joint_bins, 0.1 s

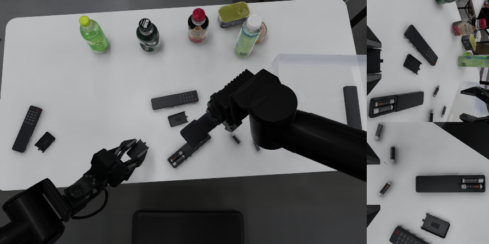R joints -73 -30 100 -87 9 22 68, 464 -93 124, 0 0 -100, 77 64 0, 56. L joints -12 59 -59 -107 43 5 5, 380 146 79, 61 -57 -55, -69 -72 -1, 37. Camera 304 1 853, 20 2 -98, 1 -100 -2

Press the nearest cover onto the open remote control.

128 129 128 128 128 127 128 134 126 118 123 131 119 132 125 52
